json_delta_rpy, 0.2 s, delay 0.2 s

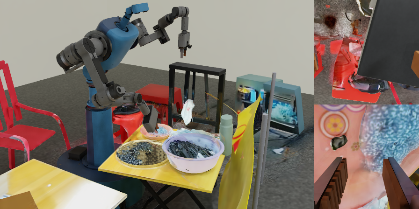R 258 16 53, 17 53 -83, -14 85 51, 25. L 276 490 410, -2 -1 -100, 1 -100 1, 68. Camera 905 -1736 895, -32 88 -34, 94 35 0

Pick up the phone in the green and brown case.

{"right": {"position": {"x": -7.3, "y": -4.8, "z": 33.5}, "rotation": {"roll": 8.1, "pitch": -0.4, "yaw": 0.6}, "grip": 0.35}}
